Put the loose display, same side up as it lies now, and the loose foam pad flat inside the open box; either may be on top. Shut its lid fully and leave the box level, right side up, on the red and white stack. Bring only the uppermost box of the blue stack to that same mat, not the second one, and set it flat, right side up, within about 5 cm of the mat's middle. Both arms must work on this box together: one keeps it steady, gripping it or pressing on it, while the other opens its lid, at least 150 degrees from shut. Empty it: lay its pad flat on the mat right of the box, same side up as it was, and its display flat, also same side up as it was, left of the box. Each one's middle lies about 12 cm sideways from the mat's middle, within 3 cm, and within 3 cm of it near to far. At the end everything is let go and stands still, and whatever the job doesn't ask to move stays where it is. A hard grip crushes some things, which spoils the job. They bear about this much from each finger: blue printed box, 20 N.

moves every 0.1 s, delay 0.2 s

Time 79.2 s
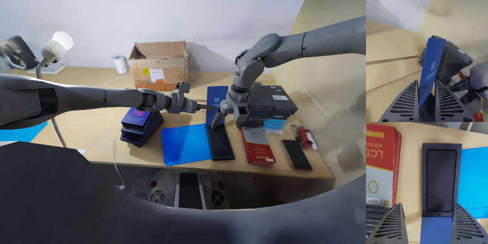C547 R557643371498600507400499493119e608526312 L538627393583544535555452432040e415539315 E500547

R537494486498500499500 L500494491508504503500
R537494486498500499500 L501494490509504503500
R537494486498500499500 L501493490509504503500
R537494486498500499500e516502482 L500493490509504503500
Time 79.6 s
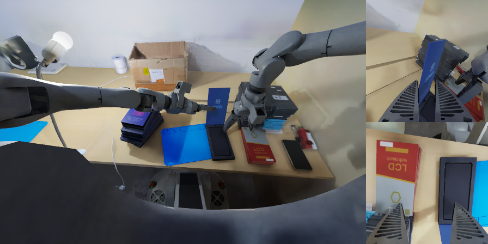C547 R570641365499600504400499493119e616524305 L537625389583544535553461425040e412537314 E500547

R536495485498500499500e515503481 L500494490509503503500
R523498490 L501493487510504503500
R509500497 L501493484512506504500
R503500501 L501494483514507505500
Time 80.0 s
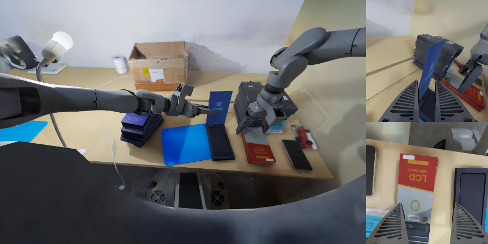C547 R583639359499600500400499493119e621524299 L537623383582544535550474417040e409536312 E500547

R503500502 L500496481515507506500
R503500502 L501497479515507506500e489504490
R503500502 L501498479516508506500e490505489
R502499501 L498506477515508507500
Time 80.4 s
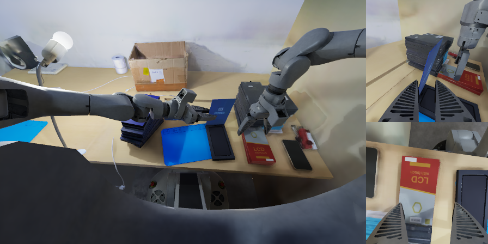C547 R583639358499600500400499494119e622524298 L537622376582544535541496409040e406535310 E500547

L498505480515508506500
L499501489515508506500
L498501494515508506500
L498500497516508506500
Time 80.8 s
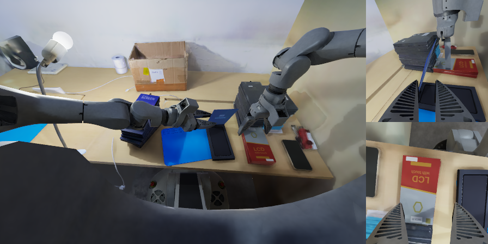C547 R584639359499600500400499493119e622524298 L536624368582545535528521407040e403536307 E500547

L498500497516508506500
L501502493516506507500
L503504488516503507500
L503507485516502508500
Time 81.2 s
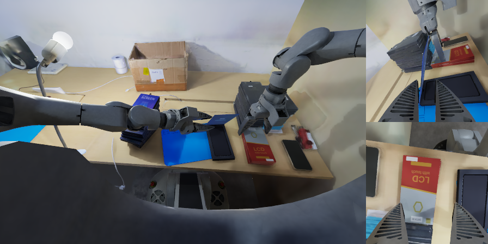C547 R584639359500600500400500493119e622524298 L535626365582545536514545412040e402536307 E500547

L503508485517502509500
L504509484517502509500
L505509483516503508500e504516498
L505512482515504508500e506518498
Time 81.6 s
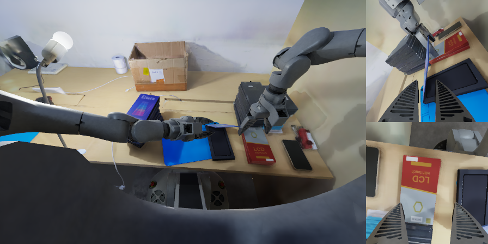C547 R584639359500600500400500493119e622524298 L535629360577545544504567426040e403538306 E500547

L504517481514505509500
L505520482514507509500
L505520484514508509500
L503513491508504505500
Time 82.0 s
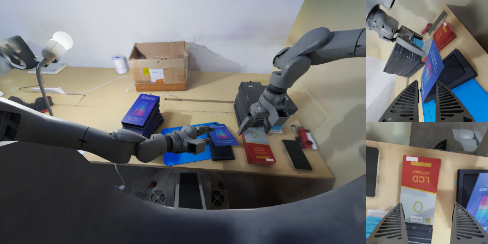C547 R584639359500600500400500493119e622524298 L536635354575544549489582443040e406543307 E500547

L503510492507504504500
L502512491509505505500
L502512491507504505500
L498505494503502502500
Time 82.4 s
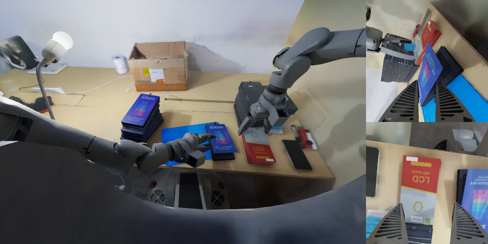C547 R584639359500600500400500493119e622524298 L537641350575544550477587457040e409547308 E500547

L494501495
L493500496
L498498497
L499498497
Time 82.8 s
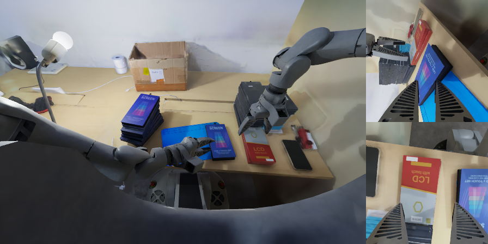C547 R584639359500600500400500493119e622524298 L534645348574545550472588461040e410548308 E500547

L498498496
L496498496
L496498496
L498497497
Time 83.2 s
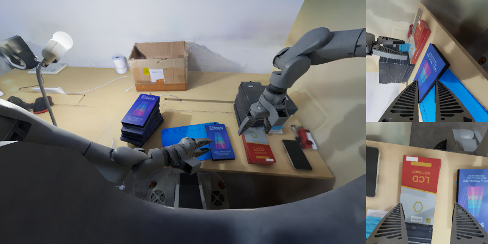C547 R584639359500600500400500493119e622524298 L532645347574545550472588461040e408547307 E500547

L501497497
L503497498
L503497498
L503497498
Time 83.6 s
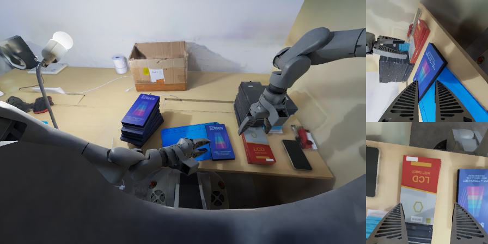C547 R584639359500600500400500493119e622524298 L531645347574545550473588461040e407547306 E500547

L503497498
L502498498
L502499499
hold
hold
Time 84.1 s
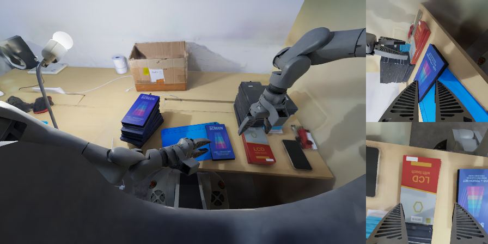C547 R584639359500600500400500493119e622524298 L531644347575544550473588462040e407546306 E500547

L493489507501503500500
L485479514501507501500
L486484515501504502500
R495501499 L494490514503509504500
R489502497 L500495509503516505500
R476503493 L500493513503517505500
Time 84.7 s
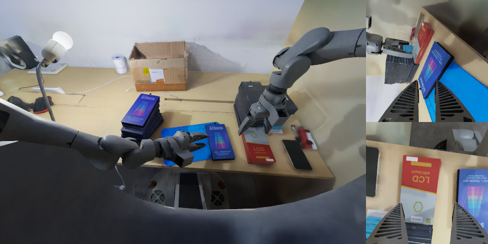C547 R584639358500600500400500493119e622524298 L528639349578545544469588465040e403538306 E500547

R467505489 L501494511503515505500
R466506487 L501495509503513504500
R466507487499501499500 L502496509503513504500
R465507486 L502496510503513504500
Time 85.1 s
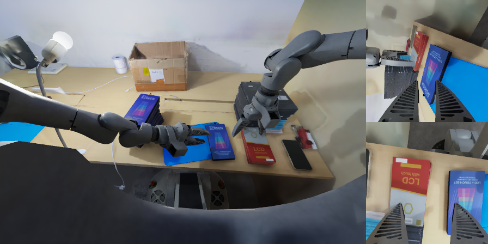C547 R575639356500600501400500493119e621524299 L529637352583548528458587476040e405530311 E500547

R466507487 L502496509503512504500
R469507487 L503496508503512504500
R471507489 L503495508502512503500
R474506490 L503495508502510503500
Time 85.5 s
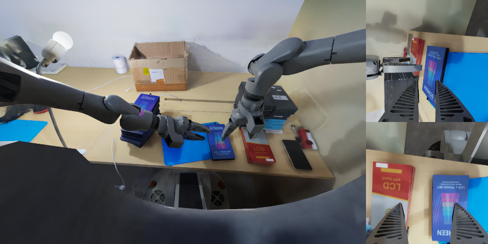C547 R562641352501600501400502493119e617525303 L529635355584552515450586487040e410525315 E500547

R478504492 L502497506502508503500e511497507
R485503495 L502498504501505501500e507500504
R488505497 L499503500
R489506498 L500502499
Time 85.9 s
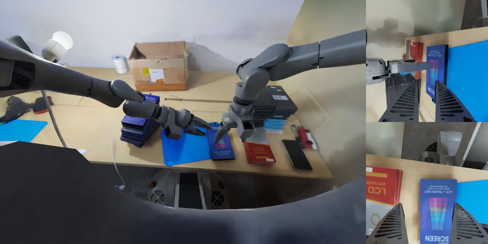C547 R554643349502600501400502493119e615526306 L531633358584554506446584496040e416522319 E500547

R490506498
R491505498
R492505498e493497506
R492505499e493496507
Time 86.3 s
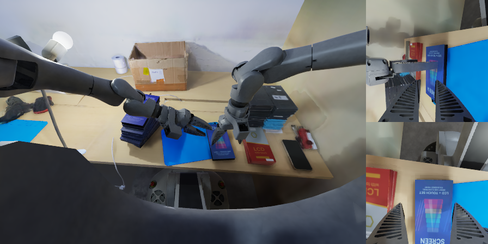C547 R551645349502600501400502493119e613527308 L531633358584554505446584497040e417523320 E500547

R492503501
R494503500
R497503498
R498502498
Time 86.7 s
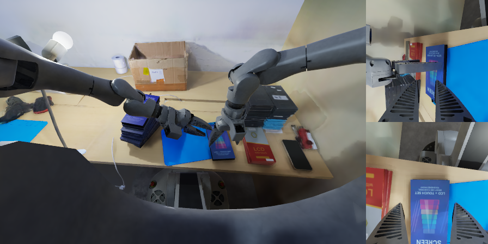C547 R548646349501600501400501493119e611527309 L531633358584554505446584497040e417523320 E500547

R499502498
R499502498
R499502498
R499502498
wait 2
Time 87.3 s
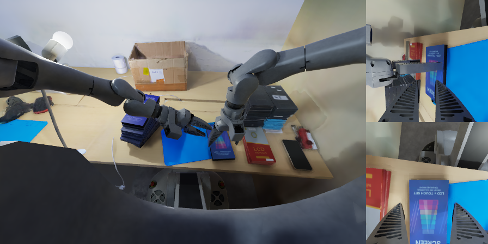C547 R548647348501600501400501493119e611527309 L531633358584554505446584497040e417523320 E500547

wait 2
R500505500500500499500 L501502500
R500510500 L502503501501501501500
R500511500 L503502501
R501507501 L502501501
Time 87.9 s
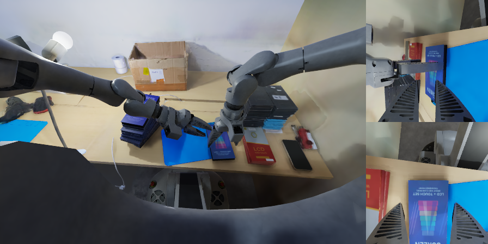C547 R547648348501600500400501494119e610527310 L531634358584554504446584497040e417523320 E500547

R501505502 L501500502
R501506502 L500500502
R501507502501501499500 L500500502
R501507502 L500500503
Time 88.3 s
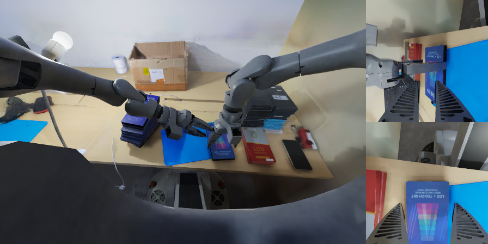C547 R547651348501600500400501494119e609529310 L531634357584555504445584498040e418523320 E500547

R501507501 L500500503
R502505501
R501502502
R501500503
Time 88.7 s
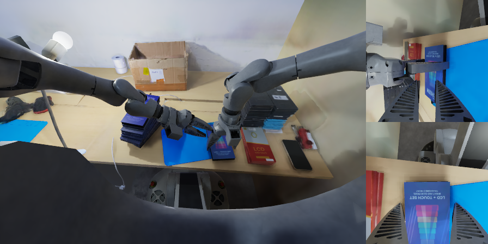C547 R547653347502600500400502495119e609530310 L531634357584555504445584498040e418523320 E500547

R501500502
R501500502
R501500502
hold
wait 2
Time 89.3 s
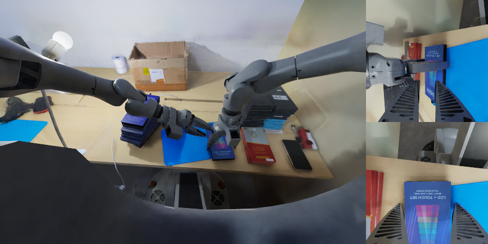C547 R547654348502600500400502495119e608530310 L531634358583555504445584498040e418523320 E500547

hold
R500500500500500500495
R500500500500500500495
R500500500500500500495
R500500500500500500495
R500500500500500500495
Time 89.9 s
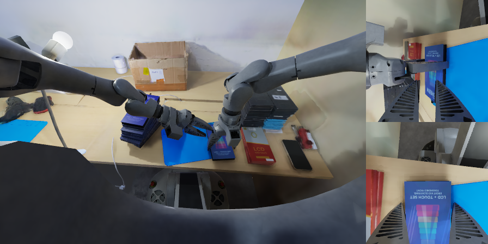C547 R547654348502600500400502495114e608530310 L531634358583555504445584498040e418523320 E500547

R500500500500500500495
R500500500500500500495
R500500500500500500495
R500500500500500500495
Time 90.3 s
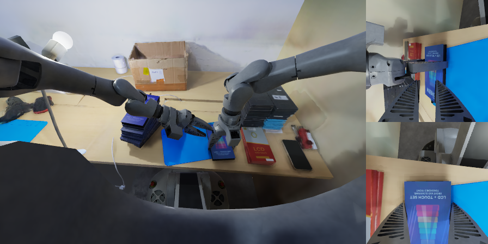C547 R547654348502600500400502495106e608530310 L531634358583555504445584498040e418523320 E500547

R500500500500500500495
R500500500500500500495
R500500500500500500507
hold
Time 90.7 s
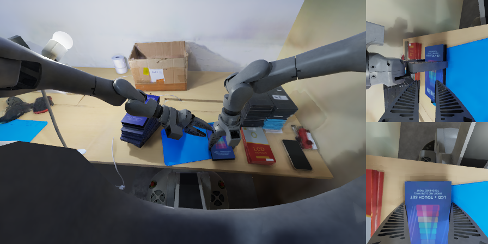C547 R547654348503600500400503495105e608530310 L531634358583555504445584498040e418523320 E500547

hold
hold
R500497500500500506500
R501494500499500511500 L501501500
R502492501499500514500 L502501500
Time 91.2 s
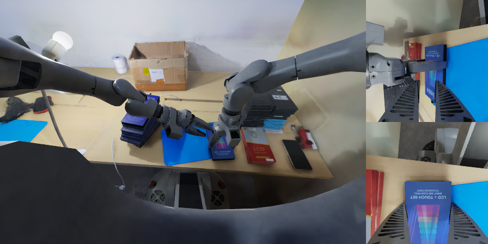C547 R547654348501600501400501495105e609530309 L531634358583555504445584498040e418523320 E500547

R502492500499500514500 L502501500
R503492500499500514500 L502501500
R503493501499500513500 L502501500
R504493501498501513500 L502501500
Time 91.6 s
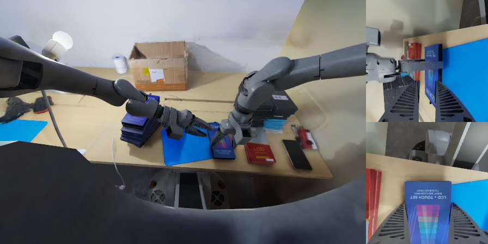C547 R548651348483599500402483494105e617530302 L532635358583555504445584498040e418523320 E500547

R504493500498501513500 L502501500
R506494500499500513500 L502501500
R506495500499500513500 L502500500499499499500
R506496499498501513500 L502500501
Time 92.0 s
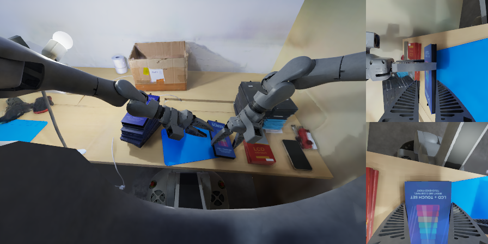C547 R548649348464593498407464495105e622531296 L533635358583555504445583498040e419524321 E500547

R506496499498501513500 L503500501
R505498499499500507500 L508503501
R504500498 L512506501
R501500499 L516508500
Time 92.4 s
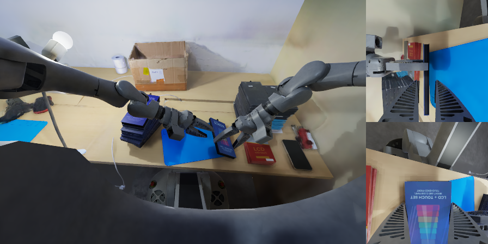C547 R550647349448585498415448495105e625533291 L533636358583555504445584497040e420525321 E500547

L516508500
L514507499
L508504499
L506503500
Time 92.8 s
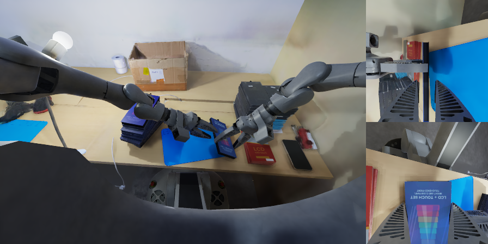C547 R550647348447585498415447495105e625533291 L539639358584555504445584497040e424527322 E500547

L507503501
L507504500
L507504500
L507503501
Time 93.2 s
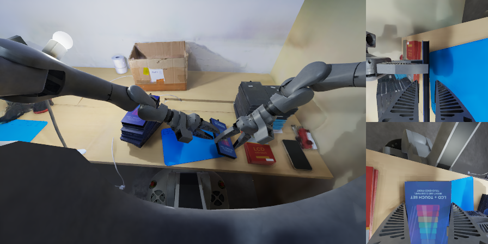C547 R550647348447585497415447495105e625533291 L541641358584555504446584497040e426529323 E500547

L507503501
L505503500
L503501500
hold
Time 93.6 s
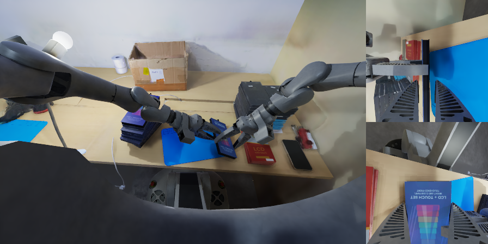C547 R550647348447585497415447495105e625533291 L544642358584555504445584498040e428530323 E500547

hold
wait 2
L500499500500500500495
L500499500500500500495
L500500500500500500495
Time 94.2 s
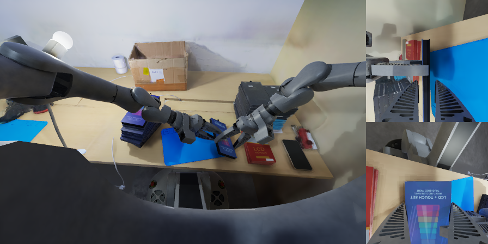C547 R550647348447585497415447495105e625533291 L544643358584554504446584497039e429531324 E500547

L500500500500500500495
L500500500500500500495
L500500500500500500495
L500500500500500500495
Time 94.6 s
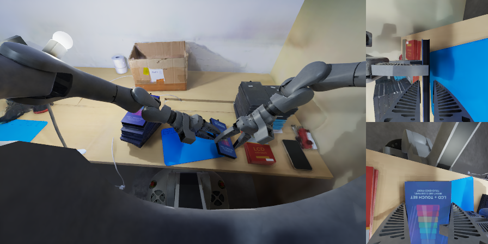C547 R550647348447585497415447495105e625533291 L544643358584554504446584497030e429531324 E500547

L500500500500500500495
L500500500500500500495
L500500500500500500495
L500500500500500500495
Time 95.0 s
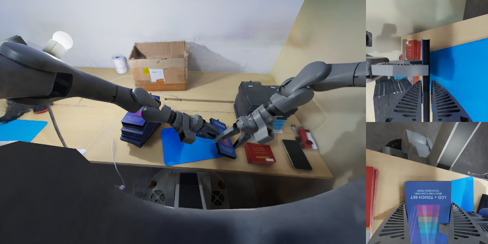C547 R550647348447585497415447495105e625533291 L544643358584554504446584497022e429531324 E500547

hold
hold
hold
L500500500500500500495
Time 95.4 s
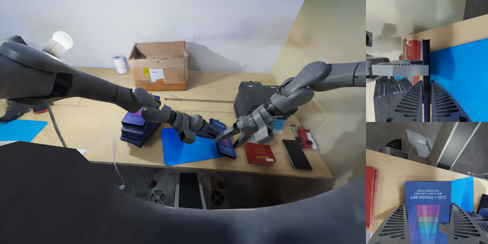C547 R550647348447585497415447495105e625533291 L544642358584554504446584497018e429531324 E500547

L500500500500500500507
hold
hold
hold
hold
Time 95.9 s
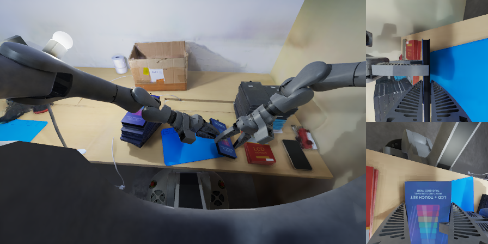C547 R550647348447585497415447495105e625533291 L544642358584554504446584497018e429531324 E500547

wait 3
R502497500500500500516
R503495500500500500516
R510483501500500500510
R515473501
R520469504501501499500
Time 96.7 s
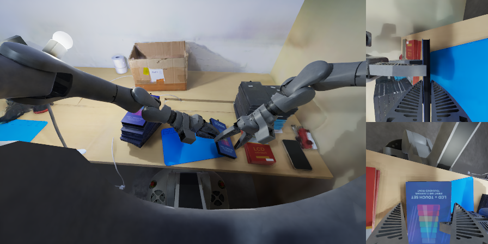C547 R551646348447585497415447495118e625533290 L544642358584554504446584497018e429531324 E500547

R523469506
R514477505
R518482508501501496500 L500497500
R526482510502502493500 L500494500
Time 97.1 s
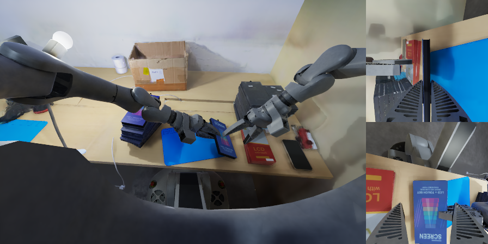C547 R559635349449586498414449496119e628528287 L544642358584554504446584497018e429531324 E500547

R528479512502503493500 L500491500
R516487506501502496500 L500493501
R517487506501501495500 L501491497500501500500
R524485507501502493500 L502487493500503500500
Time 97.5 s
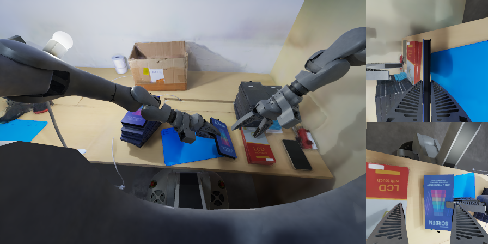C547 R569629353457590501410457497119e629525286 L544641358584555504445584497018e428529323 E500547

R528481511501502493500 L503483490500504499500
R516488507501502496500 L502489493
R517488507501502496500e501487500 L503490491500503500500
R524485508501502494500e500484500 L504487486500505500500
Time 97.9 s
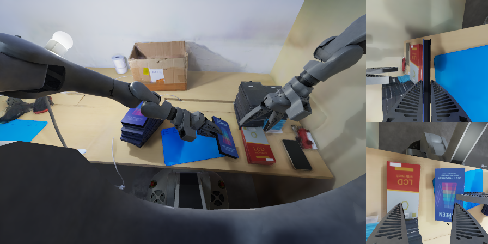C547 R579624356465594503406465498119e629522286 L545636356584554502446584499018e426526323 E500547

R528476518503502493500 L505484483500506500500
R515485509502501496500 L502491490500504500500
R503495502 L515494493
R498499498 L529494492500502500500
